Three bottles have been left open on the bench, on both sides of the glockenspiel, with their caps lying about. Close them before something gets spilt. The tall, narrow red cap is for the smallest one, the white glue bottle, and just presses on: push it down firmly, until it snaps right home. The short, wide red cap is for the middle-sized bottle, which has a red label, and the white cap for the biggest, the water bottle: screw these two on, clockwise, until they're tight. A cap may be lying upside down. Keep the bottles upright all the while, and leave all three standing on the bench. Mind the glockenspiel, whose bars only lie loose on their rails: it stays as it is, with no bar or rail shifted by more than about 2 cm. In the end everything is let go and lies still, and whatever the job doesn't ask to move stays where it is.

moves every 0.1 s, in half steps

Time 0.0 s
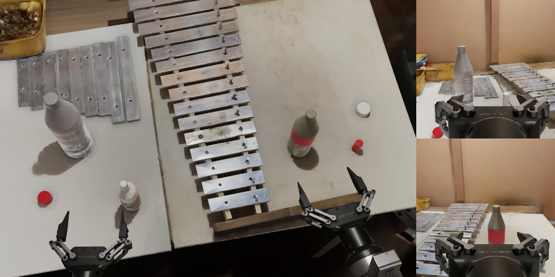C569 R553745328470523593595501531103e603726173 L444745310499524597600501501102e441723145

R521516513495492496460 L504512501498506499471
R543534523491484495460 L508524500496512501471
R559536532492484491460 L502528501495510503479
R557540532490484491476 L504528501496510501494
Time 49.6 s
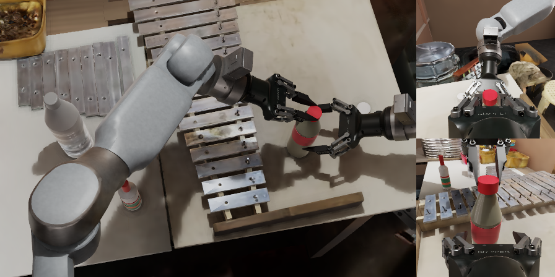C569 R549769359416551516517499598088e634692269 L554741357587550493492500400029e447678286

R495496488499536502500 L494516498
R495498488499536502500 L494514498
R495500488498536499500 L494514498
R495500490500536500500 L494516498
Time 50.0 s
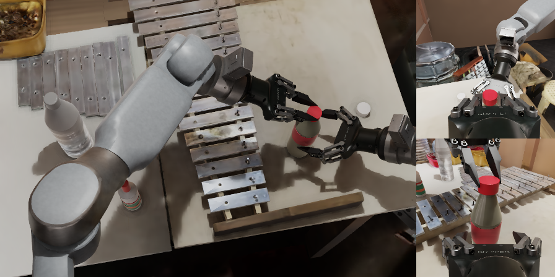C569 R549769360422551536542499591088e642689260 L554741357587550493492500400029e447678286

R494498492499536502500 L494516498
R495500488498534501500 L494514498
R495498490500518500460 L494514498
R493498489500504500460 L494516498
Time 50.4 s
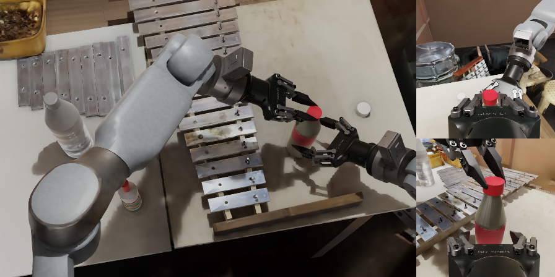C569 R548768359432551553561499579068e645688254 L554741357587550493492500400029e447678286

R500498500500500500460 L494516498
R502500501500500500460 L494514498
R504500501500500500460 L494514498
R502500501500500500460 L494516498
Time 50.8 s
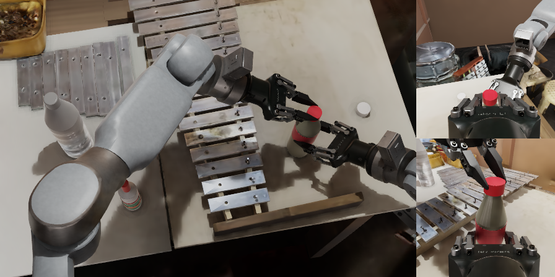C569 R548768359432551553561499579052e645688254 L554741357587550493492500400029e447678286

R502500501500500500460 L494516498
L492514498
L492514498
L494516498
L494516498
L492514498
L492514498
L492516498
L492516498
R500500500500484500490 L492514498
R499500498500468500490 L492514498
R502500501500464500490 L492516500
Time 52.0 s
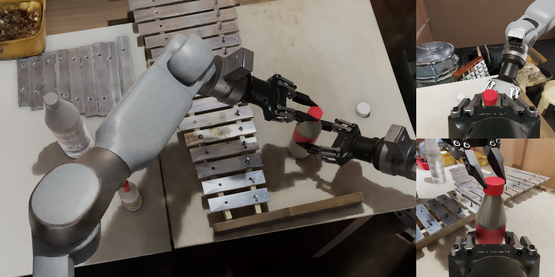C569 R549768358425551542548500588052e644688256 L554741356587550493492500400029e448678286

R499500502500462500490 L492516500
R500500500500500500490 L500500500500500500490
R500500500500500500490
R496498486499490502490 L500502494
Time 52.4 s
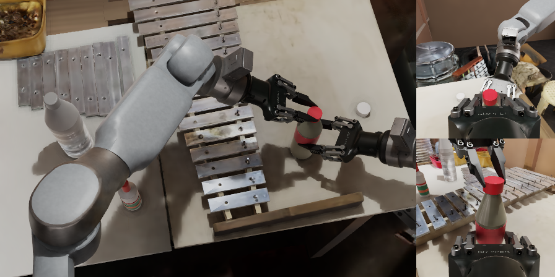C569 R549768357421551534540500592052e642689258 L554741356587549493492499400029e448679286

R498500499500494500490
R494500500
R494500500
R494500498500482500490
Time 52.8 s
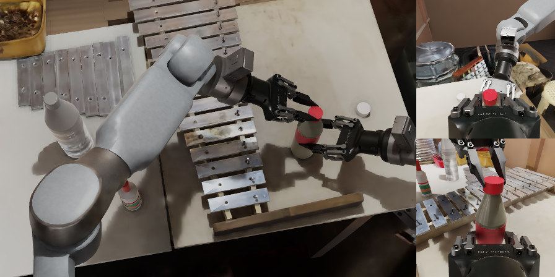C569 R550768357420551532536500593052e642690259 L554741356587549493492499400029e448679286

R493500496500466500490
R500500500500500500490 L500500500
R500500500500500500490
R498500487500490500490 L502500494
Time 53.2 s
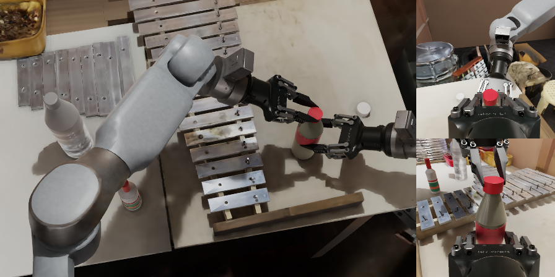C569 R550768357418551525529500596052e640690262 L554741356586550492492500400029e448679286

R498500499500494500490
R496500499
hold
R496500499
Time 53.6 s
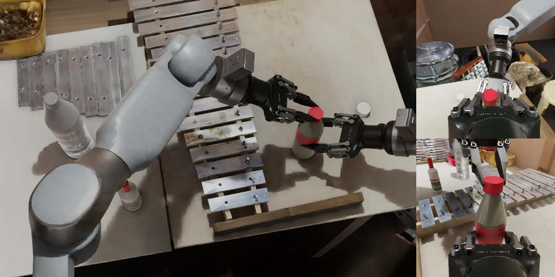C569 R550768357417551524528500596052e639691263 L554741356587550493492500400029e448679286

R496500499
R496500499500500500537 L499500502500500500522
R496500499500500500537 L499500502500500500522
R498500499500500500532 L500500500500500500519
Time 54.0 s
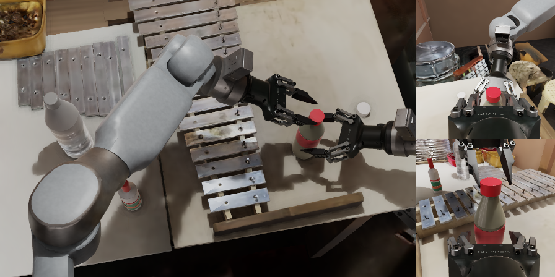C569 R550768357417551524527500596080e639691263 L553742357586550493492500400047e447679286

R500500500500500500513 L503498497500500500506
L503498497
L502498499
hold
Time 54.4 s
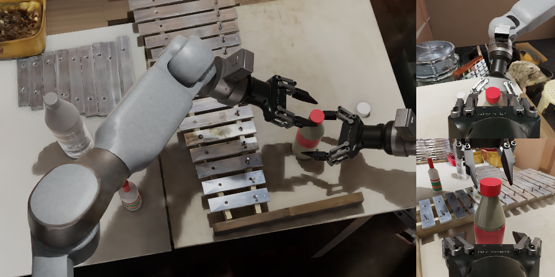C569 R550768357417551524527500596087e639691263 L554742356586550493492499400049e446678285

hold
R511492497 L484478499500484500500
R523486492 L468458497501468498500
R531482493 L459446475501468498540
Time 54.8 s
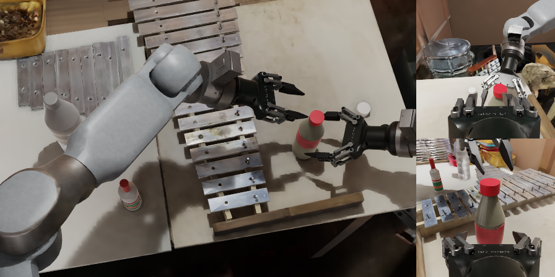C569 R551767356417551524527500596087e640690262 L548739360586551506507500400049e434676283

R533480493 L469446457499472498540
R518486497 L491464462499486498540
R517490499 L482484457501496498522e447512467
R518488497 L464494454501492498510e436518456
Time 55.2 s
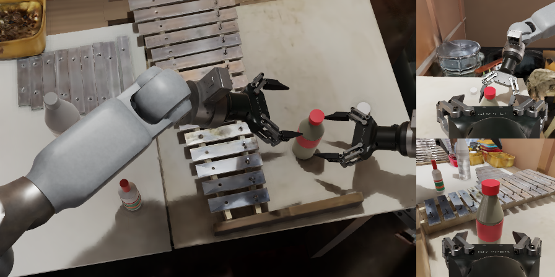C569 R556765354417551523527500596087e642687260 L540732353584550519522500403100e416676274

R523488499 L444498452501488498500
R525490501500502500471 L455498443501494496500
R524492503500502500471 L460500440
R527494506500504500479 L455506443499498496500
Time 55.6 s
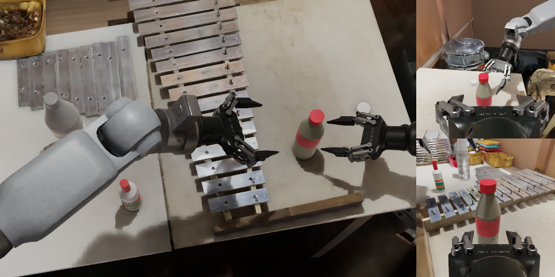C569 R560763354417551524528500596061e644686258 L529733344584549524528500404101e402677264

R517496505500502500495 L475502465
R517498505500502500500 L473506465
R520500508 L458504458502498499500
R524502509501504498500 L440512455e451512435
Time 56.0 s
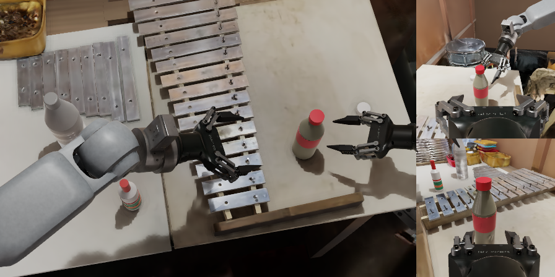C569 R563763355418551525529500596059e644686258 L521733338584548526530500404101e395677256

R517500507 L472508467e474514461
R515502507500504500500 L473502473499498498500
R518504510 L452500471501496496500
R523506513500504500500 L434510468
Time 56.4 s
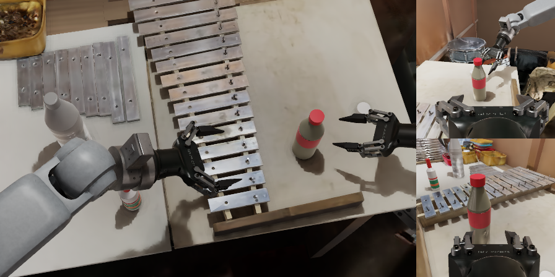C569 R567764357419552527532500595059e644686258 L510735331584547528532500405101e388678245

R514504508 L465506477
R512504508500504500500 L464506481500498500500
R516506509 L449506476501496498500
R519508512500504500500 L432514475
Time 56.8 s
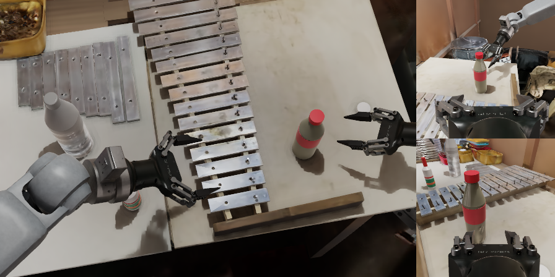C569 R570765359419552529534500594059e644686258 L500736327584546530534500406101e383676236

R512506508 L463510483
R512506508500504500500 L462506488501498498500e488506465
R516506509 L446506486e485504454
R521508513500504500500 L426512488501494498500
